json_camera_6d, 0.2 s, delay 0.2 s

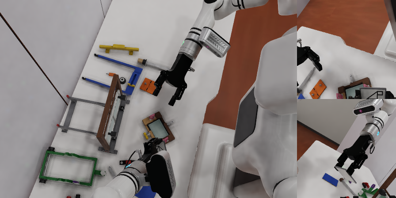R 48 -8 850, -48 87 -11, -78 -48 -39, 54. L 33 147 824, 39 -20 90, 22 97 12, 47. Camera 949, 0 -37 -93
{"right": {"position": [0.048, -0.008, 0.850], "rotation": [0.394, 0.106, -0.913, -0.784, -0.480, -0.394], "gripper": 0.054}, "left": {"position": [0.033, 0.147, 0.824], "rotation": [0.892, -0.154, -0.425, 0.224, 0.967, 0.120], "gripper": 0.047}}

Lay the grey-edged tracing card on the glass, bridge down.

{"right": {"position": [0.043, 0.003, 0.808], "rotation": [0.629, -0.031, -0.777, -0.700, -0.458, -0.548], "gripper": 0.055}, "left": {"position": [0.042, 0.118, 0.798], "rotation": [0.807, -0.185, -0.561, 0.404, 0.866, 0.295], "gripper": 0.003}}
